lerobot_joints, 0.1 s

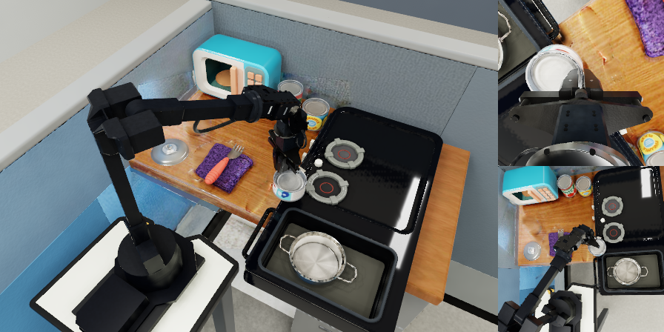R joints -26 3 19 3 68 3, 269 -122 112, 0 0 -100, 49 87 0, 6. Camera -173 -325 656, 56 36 -75, 54 -84 0
{"j1.pos": -25.7, "j2.pos": 3.2, "j3.pos": 18.5, "j4.pos": 2.9, "j5.pos": 68.5, "j6.pos": 2.8, "grip.pos": 11}

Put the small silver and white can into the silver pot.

{"j1.pos": -39.7, "j2.pos": 2.5, "j3.pos": 18.9, "j4.pos": 2.8, "j5.pos": 68.5, "j6.pos": -1.6, "grip.pos": 0}
